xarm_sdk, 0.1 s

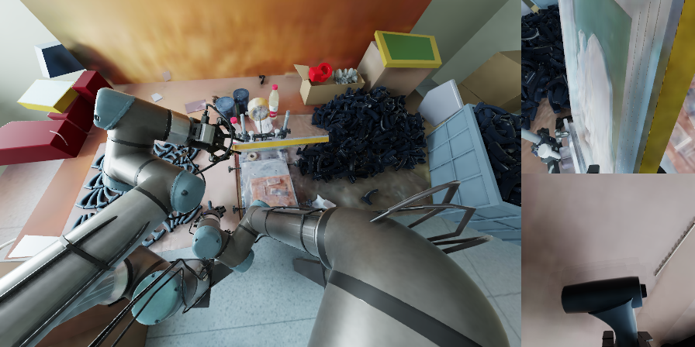R 276 256 49, 49 28 -83, -48 88 1, 18. L 421 100 340, 25 -67 -70, -82 23 -52, 36. Camera 106 29 741, 46 -1 -89, -1 -100 0
right.set_servo_cartesian([275.9, 256.0, 48.9, 179.6, 34.4, -151.4])
right.set_gripper_position(177)
left.set_servo_cartesian([421.0, 99.7, 340.0, -143.0, -29.5, -126.3])
left.set_gripper_position(351)

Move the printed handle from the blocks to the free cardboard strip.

right.set_servo_cartesian([275.9, 255.1, 32.4, 180.0, 34.2, -151.1])
right.set_gripper_position(403)
left.set_gripper_position(346)
